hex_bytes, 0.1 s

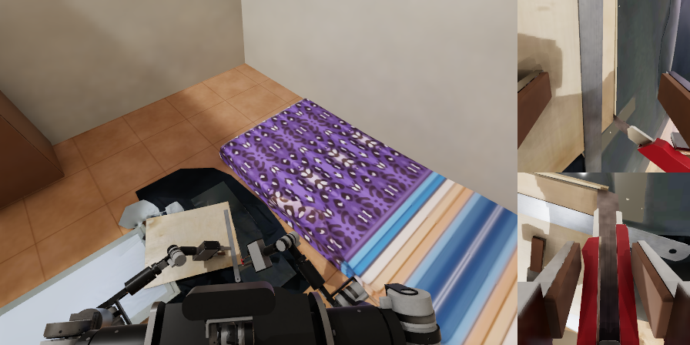R -92 1273 411, -61 79 1, 35 28 -90, 27. L -201 1300 477, 77 61 21, 59 -79 15, 58. Camera 1352, -1 79 62, 100 2 0

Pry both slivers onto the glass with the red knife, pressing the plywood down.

8058047FF8058037F9FE780180680380080080030F
